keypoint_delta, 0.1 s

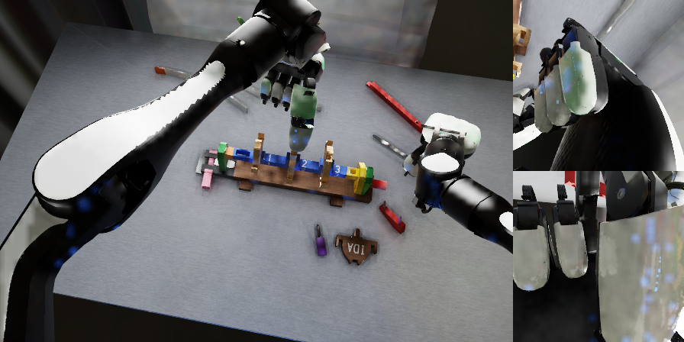R 320 735 343, -33 89 31, -70 -1 -71, 13, tips 39 92 66, 42 56 74, 24 77 -1, 40 74 -13, 55 71 -26. L 67 603 344, 24 74 -63, 13 62 78, 89, tips 13 -131 84, 17 -18 93, 15 -74 14, 32 -73 3, 49 -72 -7. Camera 750, 0 92 40, 100 0 0

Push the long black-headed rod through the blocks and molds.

R503483499492499495510499513t500500500r500500500 L497501501502502504502496496t500501500i500499500r500500500
